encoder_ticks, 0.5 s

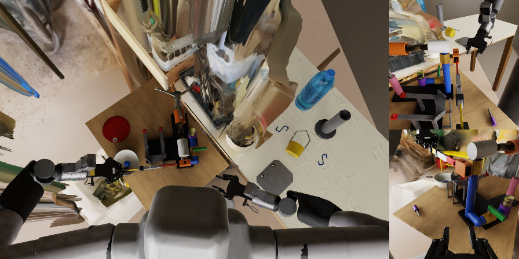R joints 31 83 -101 -119 31 -36 2, 202 -88 71, 34 91 -26, 94 -35 0, 31. L joints -57 106 97 -114 -51 -25 -55, 227 242 132, 13 -85 -50, -99 -15 0, 3. Camera 46 10 1223, 30 -1 -95, 3 -100 1
2402,2995,901,693,2396,1639,2074,31,1403,3249,3150,753,1473,1762,1426,3

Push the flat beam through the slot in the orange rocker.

2402,2995,901,692,2396,1639,2074,32,1403,3244,3146,729,1482,1784,1451,0
